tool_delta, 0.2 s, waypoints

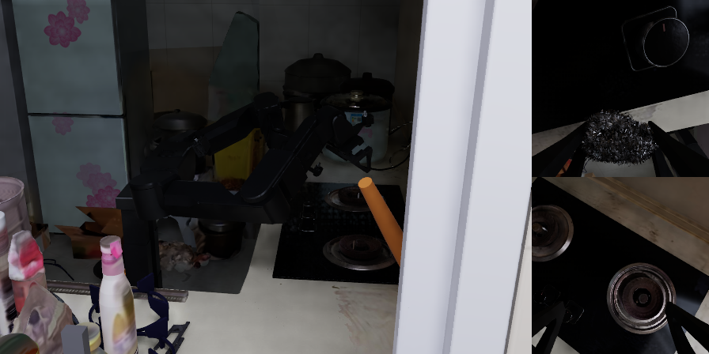R 257 533 1581, 48 83 29, 45 5 -89, 99. L 86 725 1843, 0 100 0, -39 0 -92, 56. Base. Camera 793, 0 34 94, 100 0 0

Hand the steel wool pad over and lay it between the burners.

R500500500500500500500 L499500492500499500460 B500500500
